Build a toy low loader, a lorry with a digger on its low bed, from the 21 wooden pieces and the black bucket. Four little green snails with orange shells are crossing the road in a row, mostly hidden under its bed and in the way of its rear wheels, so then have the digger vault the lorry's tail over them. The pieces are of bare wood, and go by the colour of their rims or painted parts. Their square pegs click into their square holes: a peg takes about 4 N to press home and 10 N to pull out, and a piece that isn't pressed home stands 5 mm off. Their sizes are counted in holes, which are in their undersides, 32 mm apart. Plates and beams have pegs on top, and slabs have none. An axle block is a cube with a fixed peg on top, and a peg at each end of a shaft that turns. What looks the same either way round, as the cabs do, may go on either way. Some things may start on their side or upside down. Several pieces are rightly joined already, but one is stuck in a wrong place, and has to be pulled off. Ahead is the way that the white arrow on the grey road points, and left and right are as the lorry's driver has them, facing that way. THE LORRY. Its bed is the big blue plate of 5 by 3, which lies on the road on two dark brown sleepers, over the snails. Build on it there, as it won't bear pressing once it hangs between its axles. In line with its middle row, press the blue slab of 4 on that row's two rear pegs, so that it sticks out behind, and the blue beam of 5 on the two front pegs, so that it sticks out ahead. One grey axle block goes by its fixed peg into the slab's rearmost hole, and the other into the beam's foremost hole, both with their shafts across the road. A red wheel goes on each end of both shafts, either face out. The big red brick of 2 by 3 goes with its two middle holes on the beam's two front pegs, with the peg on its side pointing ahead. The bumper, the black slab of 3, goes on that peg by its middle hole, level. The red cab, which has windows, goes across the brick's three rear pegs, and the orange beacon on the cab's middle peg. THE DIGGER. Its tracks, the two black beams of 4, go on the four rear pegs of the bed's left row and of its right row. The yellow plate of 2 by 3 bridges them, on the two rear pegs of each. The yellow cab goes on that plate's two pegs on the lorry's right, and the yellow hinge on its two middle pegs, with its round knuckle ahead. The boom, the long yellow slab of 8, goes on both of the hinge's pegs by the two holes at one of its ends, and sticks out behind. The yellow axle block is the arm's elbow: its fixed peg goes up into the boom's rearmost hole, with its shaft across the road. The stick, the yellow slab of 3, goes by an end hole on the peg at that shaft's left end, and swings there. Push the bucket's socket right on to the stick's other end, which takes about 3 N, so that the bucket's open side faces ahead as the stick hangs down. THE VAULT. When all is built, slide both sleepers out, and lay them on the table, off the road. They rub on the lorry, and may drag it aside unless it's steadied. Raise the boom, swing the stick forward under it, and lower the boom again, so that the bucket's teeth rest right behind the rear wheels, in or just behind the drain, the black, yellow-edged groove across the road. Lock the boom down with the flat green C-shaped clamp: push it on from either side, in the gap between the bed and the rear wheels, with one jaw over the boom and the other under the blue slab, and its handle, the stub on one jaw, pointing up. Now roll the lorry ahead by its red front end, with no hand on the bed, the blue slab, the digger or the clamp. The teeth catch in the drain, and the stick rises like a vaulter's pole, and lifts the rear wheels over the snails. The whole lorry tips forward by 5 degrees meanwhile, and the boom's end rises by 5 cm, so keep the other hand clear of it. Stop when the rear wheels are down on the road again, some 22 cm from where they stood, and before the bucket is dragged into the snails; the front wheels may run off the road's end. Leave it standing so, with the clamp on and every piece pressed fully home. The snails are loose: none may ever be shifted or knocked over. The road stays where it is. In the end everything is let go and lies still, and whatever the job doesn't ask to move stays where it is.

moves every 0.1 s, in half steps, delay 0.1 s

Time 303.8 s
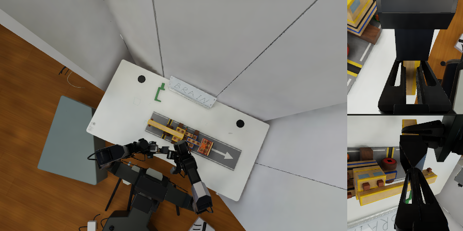C584 R490804222447584511417446516003 L479828223583553484494480402015

R502498502500500500508
R500498502500500500505
hold
hold
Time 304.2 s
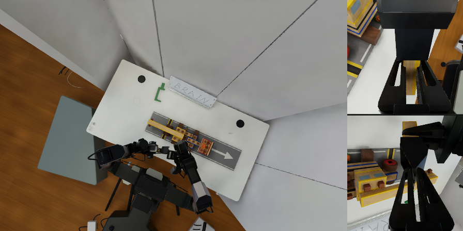C584 R490803222448585510417447516011 L479828223582554485496479402015

hold
R518472500 L503480514491488508490
R534446495 L508460527480478514490
R529456500 L518438537480474512490
R513476505506504501500 L521432545483474508490
R505492503 L517444545482474510490
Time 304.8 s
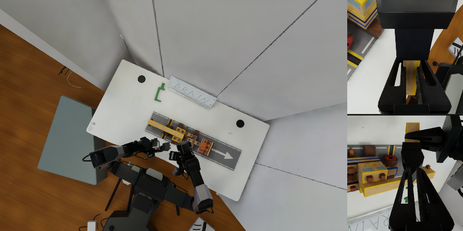C584 R493797221447584511417446516011 L481822228578562488513466407015

R504498501 L515454544480472510490
L513462544482472512490
L511470545482472514490
R505494513493512504500 L511476545480472514490
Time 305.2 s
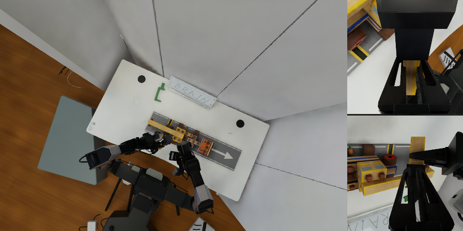C584 R493797221447584511417446516011 L482816236573568494534456417015

R505490524484524509500 L512480547480472512490
R499500533482530510531 L510488547480470512490
R493514536482530510531 L506494548480470514490
R489518535482530510520 L503498546483470516490
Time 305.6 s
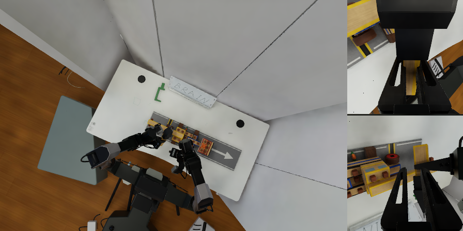C584 R493796225444582511426444538039 L484813244568574498554449433015

R489518537482530510500 L503498546483470516490
R489518537482528510500 L503500546482470514490
R489518537482528510500 L501504547482468514490
R489520537482530510500 L497506547482468514490
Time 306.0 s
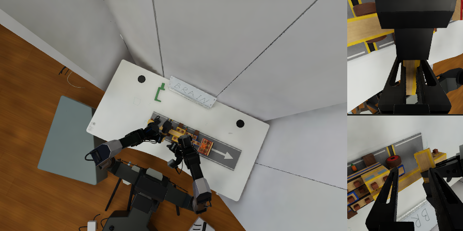C584 R491799232441579513441446560042 L484812252560580502571448453015

R489518535482530510500 L497508546482468514490
R489518535482530510500 L495508546482468514490
R489518537482530510500 L493508544482468514490
R489518537482528510500 L491508545484468513490
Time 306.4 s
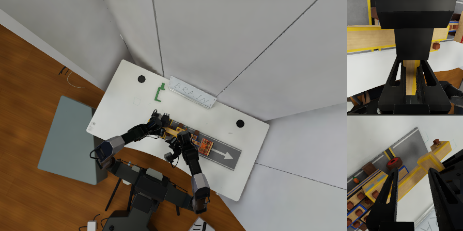C584 R488801238438577516460452578042 L483813260552585504584450477015

R489518537482528510500 L488508543484468513490
R487518535482530510500 L486508542484466513490
R487518535482528510500 L486506542485466515490
R486518533482528510500 L484506540487468515490
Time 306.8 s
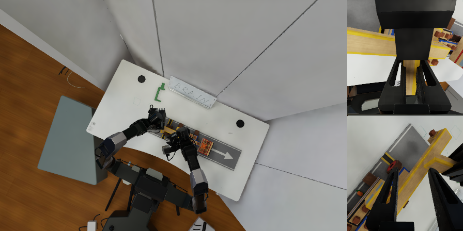C584 R486804244436575519481461590042 L480814267543590505590457503015

R485518536482528510500 L484508540486466513490
R486520533482528510500 L479510539486466513490
R487520535482530510500 L477510539486466513490
R486520533481528508500 L477512537486466513490
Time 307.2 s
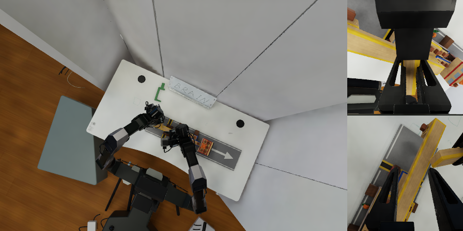C584 R484806251435572523504474596042 L477814274534594506590466528015

R484518534481528508500 L475514536489466515490
R484518534482528510500 L474518534489466515490
R484520534484528509500 L474520532489466515490
R484520534484528509500 L472524532489464515490
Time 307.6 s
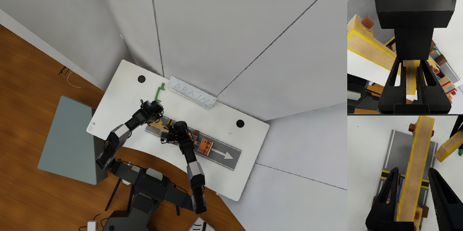C584 R481809257435571527526488596042 L472816280524597505583476551015

R482522532482528510500 L470528533489464515490
R479538529487520507500 L470534531489466515490
R474556524492512502500 L469538529491466514490
R482544512494504499500 L469544527491464514490
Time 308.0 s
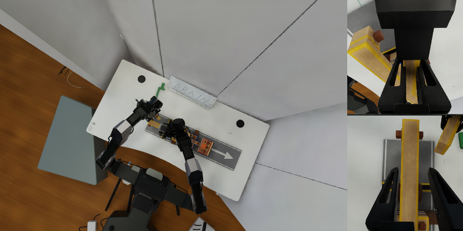C584 R478813264436570532542497591042 L467821285515599504569487571015

R490526500 L468546525491464516490
R498510500 L468550523491466516490
L473552520493472514490
L476544513494478509490
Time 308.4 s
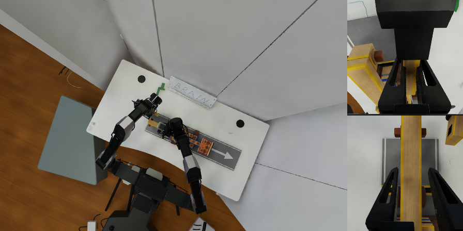C584 R477817264436571529541500591042 L462829290506600501552496586015

L480534502495484507490
L478524492497488507490
L479516488497490505490
L483506489499492504490
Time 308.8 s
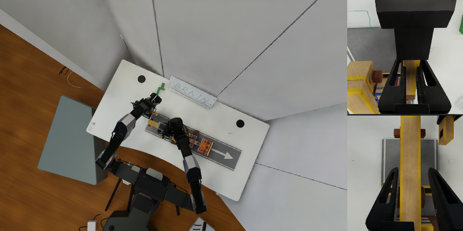C584 R477817264436571530541500591042 L459835289501600499544501590015

L486502493500492502490
L489500496
L492498491
L493496487
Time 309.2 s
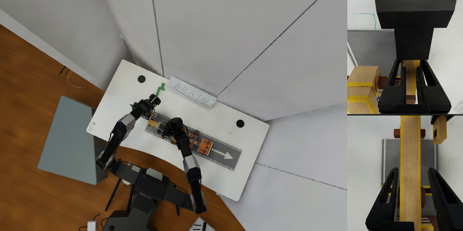C584 R477817264436571530541500591042 L457837288501600499541501591015

L493494485
L496492489
L499492496
L500494498
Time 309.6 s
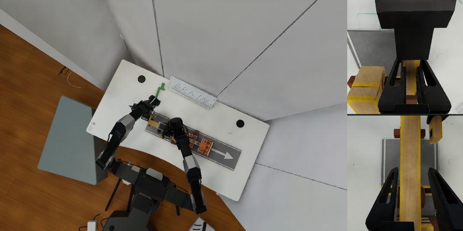C584 R477817264436571530541499591042 L457836286501600499541501591015

hold
hold
hold
hold
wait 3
